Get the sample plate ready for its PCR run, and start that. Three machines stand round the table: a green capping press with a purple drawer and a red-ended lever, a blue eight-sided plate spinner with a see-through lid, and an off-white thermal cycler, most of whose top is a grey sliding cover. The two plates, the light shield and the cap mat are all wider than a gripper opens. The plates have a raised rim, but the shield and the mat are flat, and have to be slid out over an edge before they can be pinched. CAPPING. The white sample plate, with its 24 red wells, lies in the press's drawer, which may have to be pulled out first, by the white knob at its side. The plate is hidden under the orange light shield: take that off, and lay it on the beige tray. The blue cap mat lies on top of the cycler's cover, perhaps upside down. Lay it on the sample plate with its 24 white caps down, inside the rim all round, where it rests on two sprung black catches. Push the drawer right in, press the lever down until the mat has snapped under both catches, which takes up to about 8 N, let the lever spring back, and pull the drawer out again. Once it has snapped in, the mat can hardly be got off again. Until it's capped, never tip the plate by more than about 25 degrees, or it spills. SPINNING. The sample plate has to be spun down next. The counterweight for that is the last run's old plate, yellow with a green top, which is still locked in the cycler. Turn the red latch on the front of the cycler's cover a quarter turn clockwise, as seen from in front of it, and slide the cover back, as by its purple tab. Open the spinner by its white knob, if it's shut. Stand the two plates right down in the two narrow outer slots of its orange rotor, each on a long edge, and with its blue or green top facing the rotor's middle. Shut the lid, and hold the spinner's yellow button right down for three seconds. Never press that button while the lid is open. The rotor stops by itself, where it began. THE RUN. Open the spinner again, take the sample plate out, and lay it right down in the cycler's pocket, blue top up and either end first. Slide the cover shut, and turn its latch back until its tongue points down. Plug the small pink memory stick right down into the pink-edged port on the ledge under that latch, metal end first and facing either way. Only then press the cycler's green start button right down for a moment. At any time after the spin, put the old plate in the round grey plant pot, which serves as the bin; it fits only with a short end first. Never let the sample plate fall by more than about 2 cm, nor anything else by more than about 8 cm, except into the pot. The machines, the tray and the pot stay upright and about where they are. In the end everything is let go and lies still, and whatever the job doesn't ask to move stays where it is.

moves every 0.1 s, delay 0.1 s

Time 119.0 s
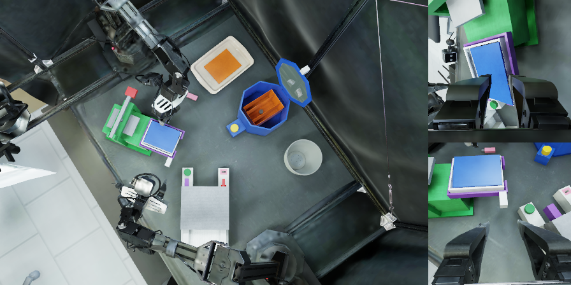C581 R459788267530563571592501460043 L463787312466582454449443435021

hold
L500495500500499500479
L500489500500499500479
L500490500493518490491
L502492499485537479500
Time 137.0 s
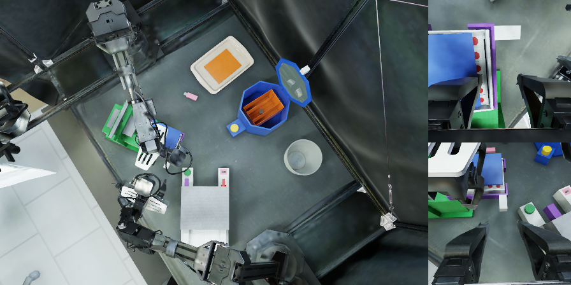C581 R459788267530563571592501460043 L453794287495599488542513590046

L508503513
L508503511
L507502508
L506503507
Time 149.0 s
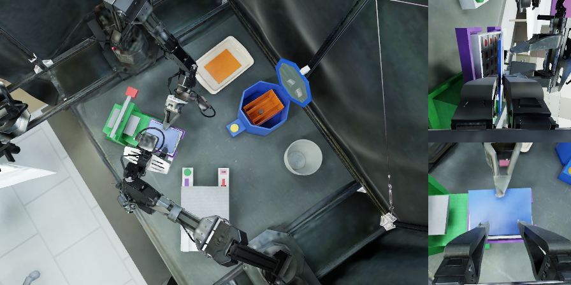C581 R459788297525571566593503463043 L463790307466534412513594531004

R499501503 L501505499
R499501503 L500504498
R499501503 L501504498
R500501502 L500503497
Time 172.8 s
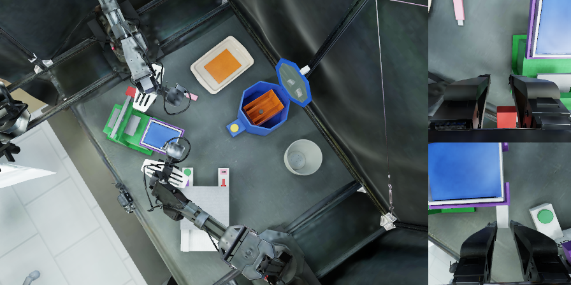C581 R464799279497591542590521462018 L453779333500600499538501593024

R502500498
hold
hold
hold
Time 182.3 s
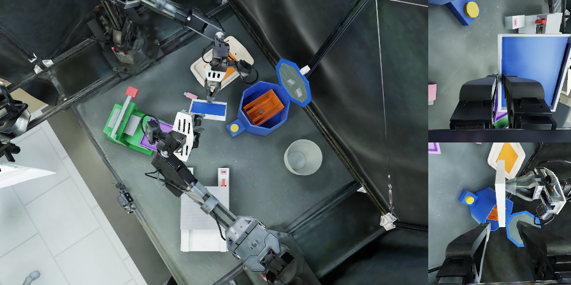C581 R496754307539572557513434574040 L502776328493570429509571570005

R504506503
R503505501
R503505501
R503505501
R503505501
R503504502
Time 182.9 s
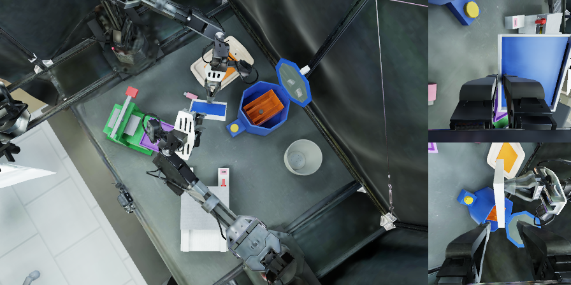C581 R497755308539572557513434574040 L502776328493570429509571570005

R502504501
R501504501
R499504500
hold
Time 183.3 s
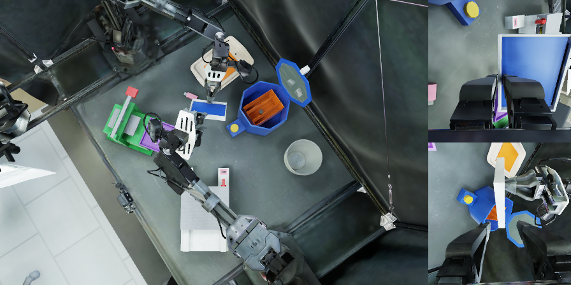C581 R498755308540572557513434574040 L502776328493570429509571570005

hold
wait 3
R502505504
R504510508
R505512510
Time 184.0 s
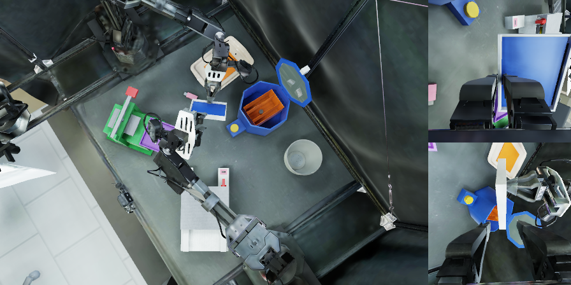C581 R498757309540572557513435575040 L502776328493570429509571570005

R506510510
R504508508
R503505506
R502505505
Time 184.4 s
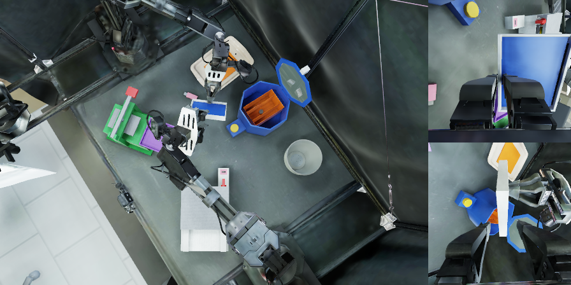C581 R499760311540572556512435575040 L502776328493570429509571570005

R502506505
R503506505
R504506506
R503504504
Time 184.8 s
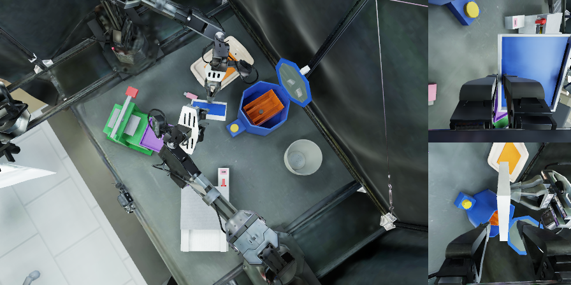C581 R500762313540572557512435575040 L502776328493570429509571570005

R502502502
hold
hold
R500499501501501500461
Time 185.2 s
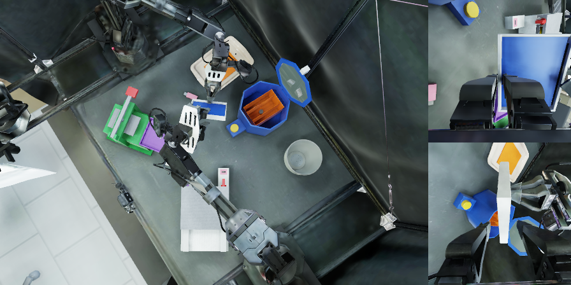C581 R500763314540572556512435575040 L502776328493570429509571570005

R501499500500501500461
R500499500500501500475
R500498500501500500487
R499499501501500501487
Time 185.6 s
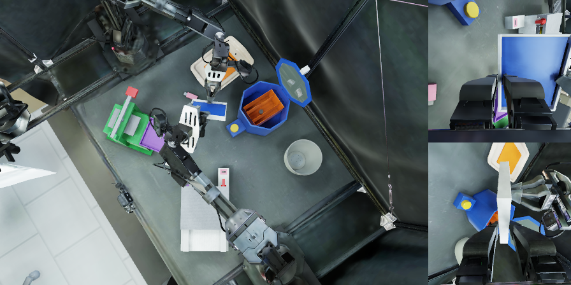C581 R500763314541572556512435575015 L502776328493570429509571570005

R500499501500501500487
R500499500
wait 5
L501499500500500500518
L500500500500500501518
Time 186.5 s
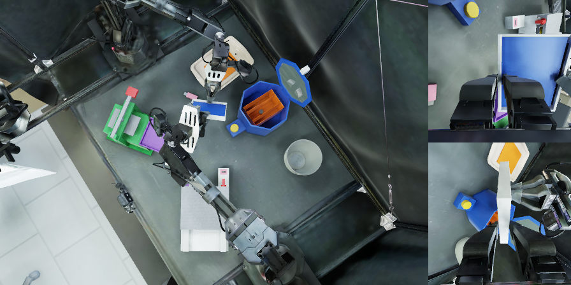C581 R500763314541572556512435575015 L502776328493570429509571570005

L500500501500500500513
hold
hold
hold
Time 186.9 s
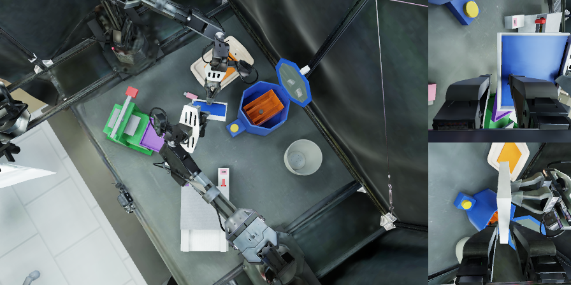C581 R501763314541572556513435575015 L502776328493570429509571570021

hold
L501495505
L502489511
L504481518500499500500
L505475521
R513495502494495499490 L504481515
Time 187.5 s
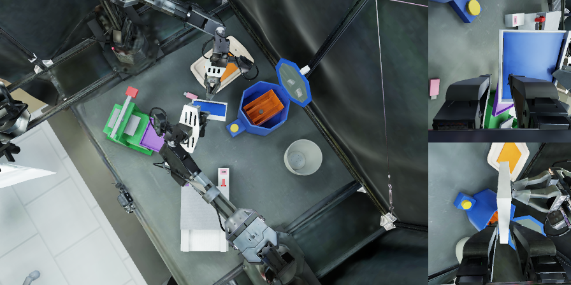C581 R500763314541572556513435575015 L501774331491570429508571570021

R527491505489490498490 L504490507
R539485507487489498490 L503495501
R544483506486489498490 L503496500
R541488504485488497490 L501495494499494504511
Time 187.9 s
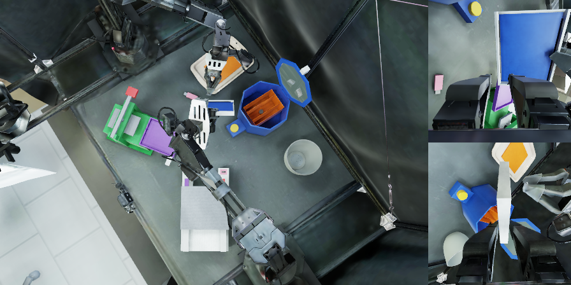C581 R509761316537578551500445584015 L502770334492570429508571570021

R539490503485488498490 L498494488497490509511
R538490503485488498490 L495496479495487512506
R538489503486489498490 L491499473495486513500
R537491504486489498490 L489503470495486515500
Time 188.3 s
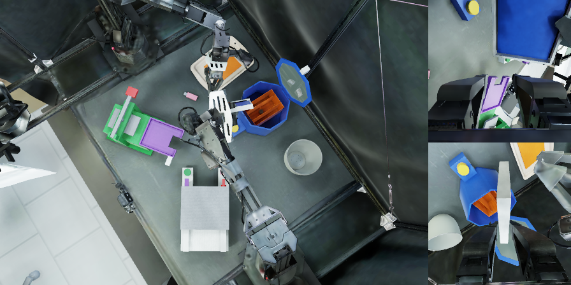C581 R523759318534585540483463592015 L502768330494567426491574567032

R537493504486488498490 L488503470495486516500
R537498504485488498490 L489504471495487517500
R537502505485488498490 L489505472496487517500
R537507505484488498490 L488506471496487518500
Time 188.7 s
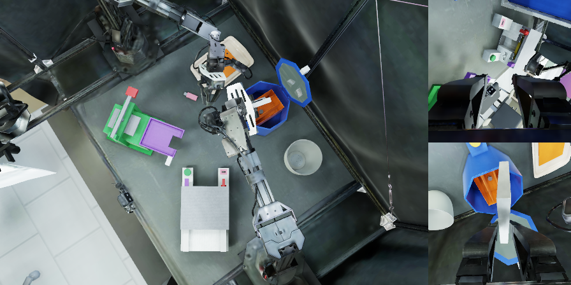C581 R537757320532590530467481592015 L499768320495561421465573559032

R536510506483488497490 L488507471497487518500
R533513505485490497490 L488508472497487519500
R528517504486491498490 L489509472497488519500
R519522502490494499490 L489510472497488520500
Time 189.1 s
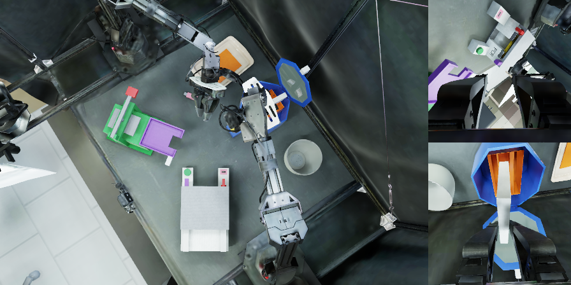C581 R550759322533593518454499589015 L496768311497556417442566547032

R512526501493496499490 L489510472498488520500
R505531499496497500490 L488510473498488520500
R500536498497498500490 L488510473498488520500
R499527497497499500490 L488510473499488521500
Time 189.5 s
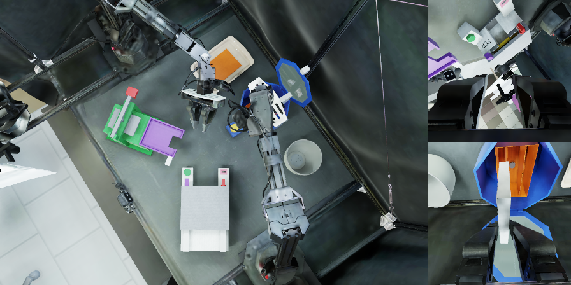C581 R555767323533593515450504586015 L493768301498552414422553534032

R500515496 L488511472499489521500
R500509496 L488511472499489520500
R500507496 L489510473499489520500
R500506496 L492508482500493514500
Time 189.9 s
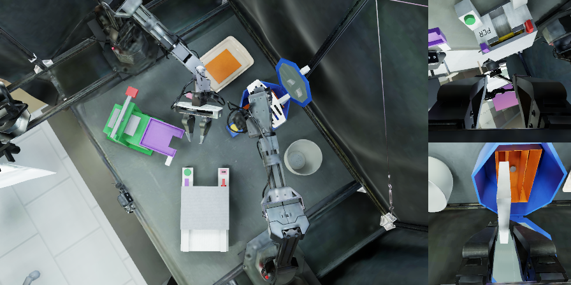C581 R555770323533593515449505586015 L490769291498549413408533520032

R500506497 L492508484500494512500
R499506497 L493506483499493512500
R500504498 L492507482499493513500
R500502499 L493505487500496509500
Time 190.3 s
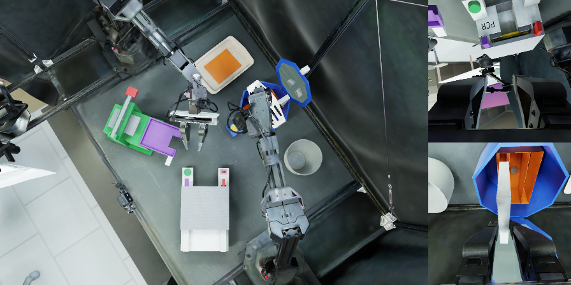C581 R554771323533593513449506586015 L488770286499547412402519511032

L496506490500497508500
L497505490500497507500
L496504489500496507500
L495503489500497507500
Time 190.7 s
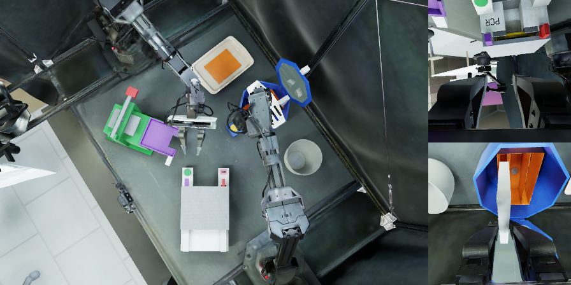C581 R554772322533594513449506586015 L487771283499547412401510506032

L496504489500497507500
L496503489500497507500
L496504491500497506500
L497503494500499504500
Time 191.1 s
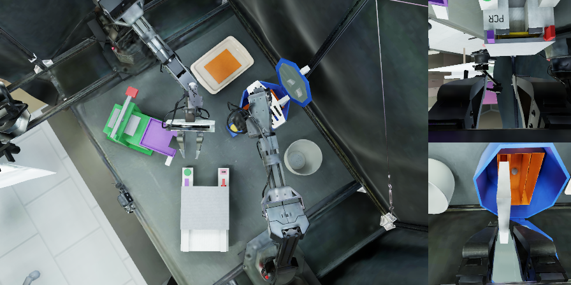C581 R554772322533594513449506586015 L486771280500546411400503502032

L498502496
L499503497
L499504498
L498503498
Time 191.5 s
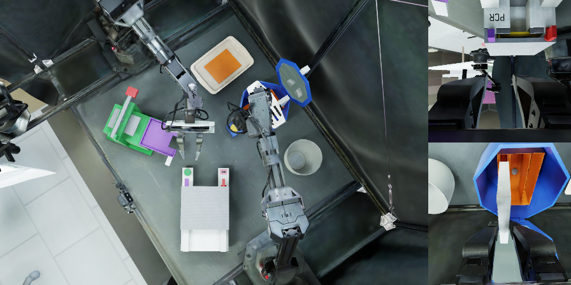C581 R554772322533594513449506586015 L486771279500546411400502501032

L498501498
L498501498
hold
hold
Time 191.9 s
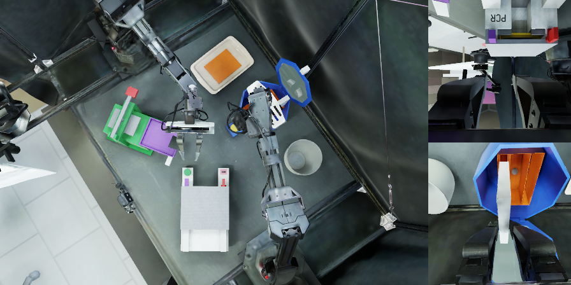C581 R554772322533594513449506586015 L485772279499547411400501501032

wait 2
R499504500
R499507499498501501490
R499506499
R498503500
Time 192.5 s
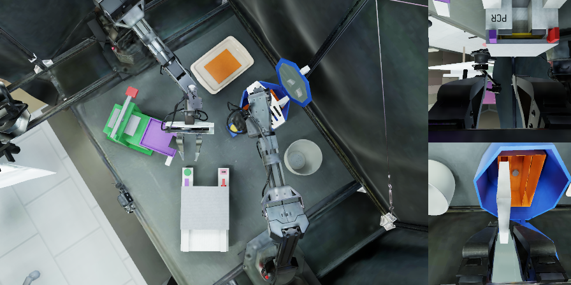C581 R554773322533594511449507586015 L485772279499547412400501502032

R499502502
R500504502
R500506501
R499507500
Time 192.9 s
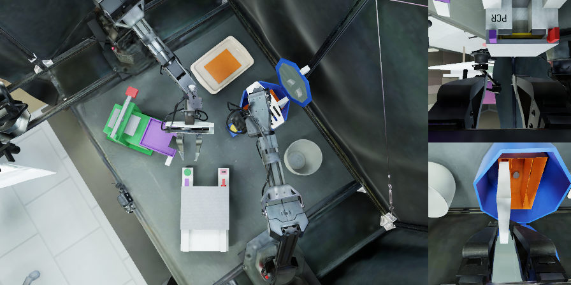C581 R554775322532594510449508586015 L485772279499547412400501502032

R499508500
R499507501
R499505500
R499503500
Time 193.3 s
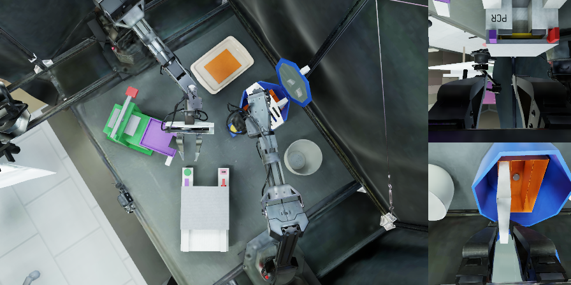C581 R554777322532594511450508586015 L485772279499547412400500502032

hold
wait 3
R500512500
R500524500
R500532500
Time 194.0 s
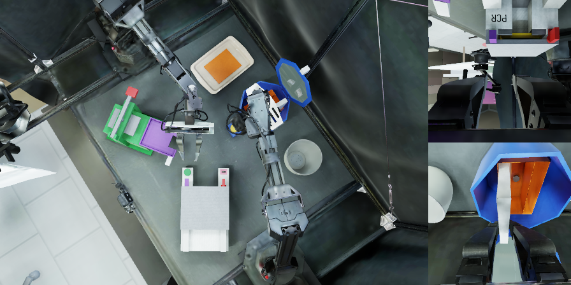C581 R554779322532594511450507586015 L485772279499547412400500502032

R500534500
R500527501
R500520500
R500510501
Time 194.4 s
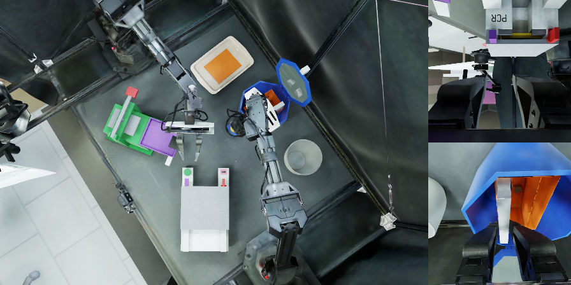C581 R554791322532594511450507586015 L485772279499547412400500502032

R500505500
R500502500500499499515
R500501500500499499515
R500500499500500500512
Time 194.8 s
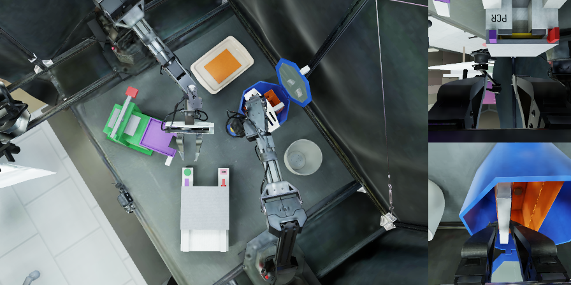C581 R554792322532594511450507586022 L485772279499547412400500502032

R499500500
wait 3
R500492500
R500485500
R499474501
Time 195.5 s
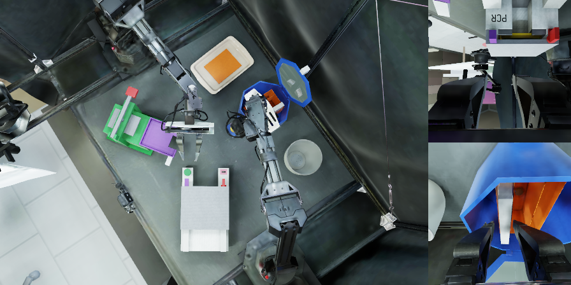C581 R555792322533594510450508586028 L485772279499547412400500502032

R499463503
R496454500502497501472
R492450496502496501472
R493462497502497501486
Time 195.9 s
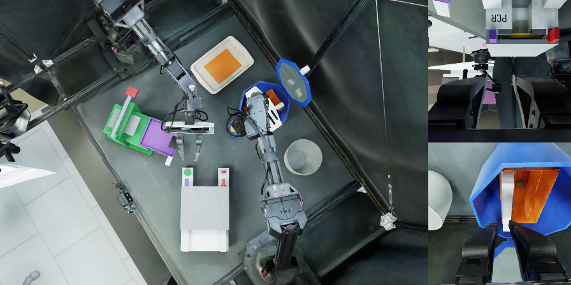C581 R555783321533594509449510586008 L485772279499547412400500502032

R487469490501494502500
R481470482500490503500
R479469477499489503500
R476473473498488503500
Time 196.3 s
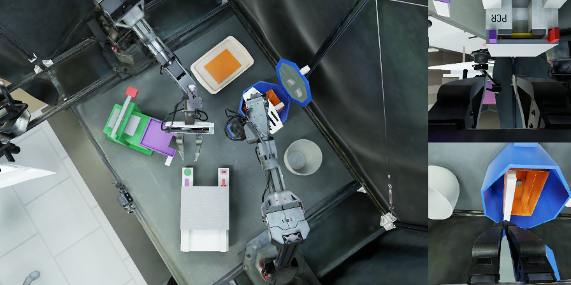C581 R551774317530595511443509582000 L485772279499547412400500502032

R476476470497488503500
R475477469497487504500
R482483477498490503500
R481486476498490503500
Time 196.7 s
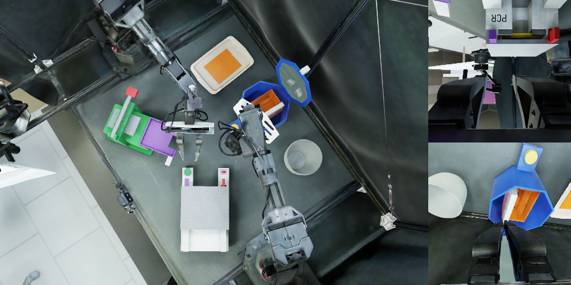C581 R544767308526596511434509574000 L485772279499547412400500502032

R480487472497489503500
R475485468497487503500
R480489476498490502500
R480492475497489503500
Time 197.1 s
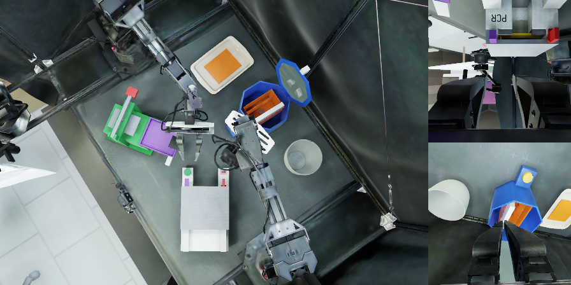C581 R536762299521597512424509564000 L485772279499547412400500502032

R478495471496488503500
R474495466496486503500
R479496475497489502500
R480501475497489503500 L506503490500502499500
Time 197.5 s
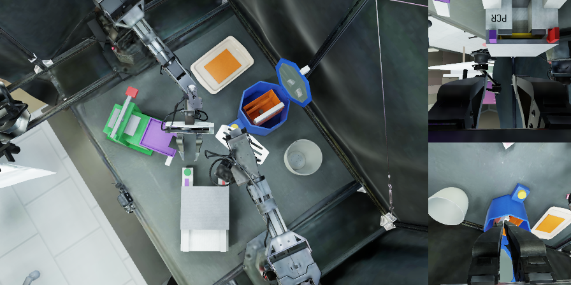C581 R530760290517598511417508555000 L485772279499547412400500502032

R479506471496488503500 L511508479499503499500
R474507467496486504500 L514511472499504499500
R479505475497489503500 L508507478499504499500
R480508476497489502500 L511508481499504499500
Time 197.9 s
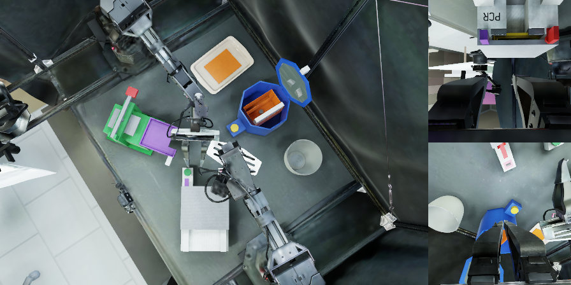C581 R521761280511599509409507541000 L489775272497546411400501504032

R480513473497489502500 L516510481499504498500
R475516469496487503500 L521513479499503498500
R480512477497490503500 L516508486499502498500
R482514477497490502500 L519508497
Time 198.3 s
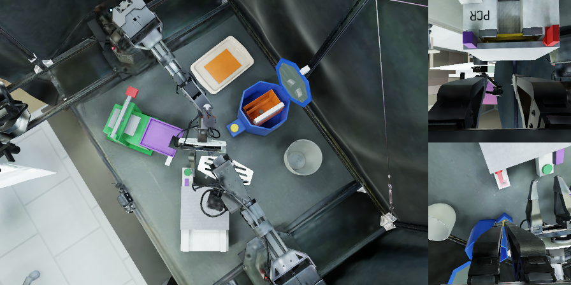C581 R515764272508599507405505531000 L493778266494545411400501508032

R481517474497489502500 L526509505500499499500
R477521470496487503500 L534511511
R482516477497490502500 L526507509
R483516479497490502500 L522506512500498499500
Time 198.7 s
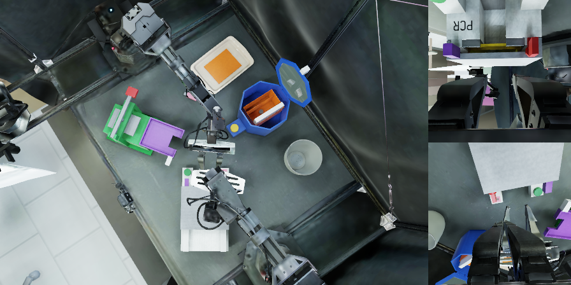C581 R508770263504600505402503518000 L502783266494546411400501507032

R483518479497490502500 L519505514500497500500
R482518477497490502500 L519505515500497500500
R485516480497492502500 L519504515500497500500
R489513484497493501500 L516503513501497500500
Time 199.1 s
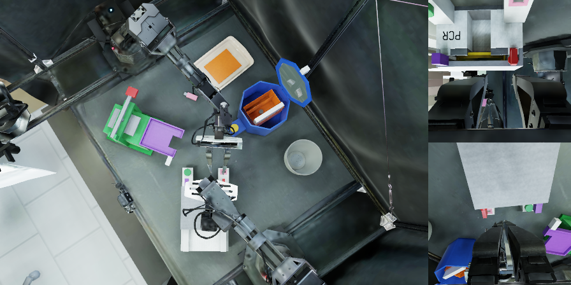C581 R502775256501600503400500508000 L508786270497546411400501504032

R493508490498496501500 L511504504
R496505494 L507504497
R498503497 L505504494
R499503498 L504502494
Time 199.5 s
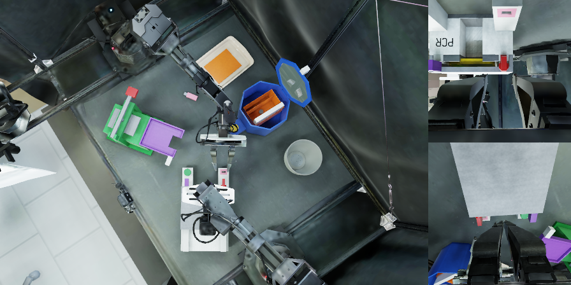C581 R500777253499600502400499504000 L512788271498547412400501502032

R498503498 L502503493
R499503498 L502502493
R500503499 L501502492
R499502499 L500500494
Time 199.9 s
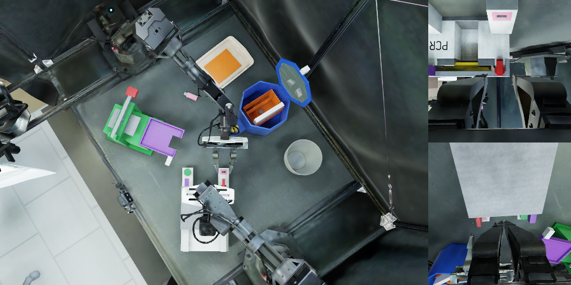C581 R500778253499600501400499504000 L513790270499547412400500502032

L500498496
L499497497
L499496498
L499496498
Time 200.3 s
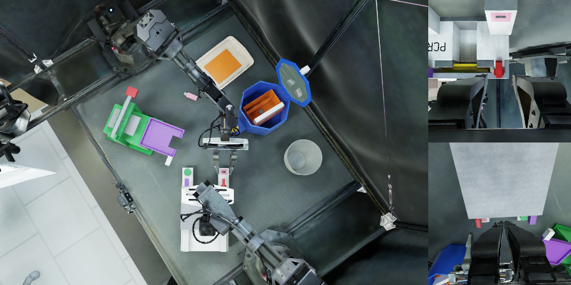C581 R500778253499600501400499503000 L513791269499547412400501502032

L499496498
L499497499
L499497499
L499497499
L500497499
L500497500
L500498500
L501498501
L500498500
L500498500
hold
L500501495
L500503491
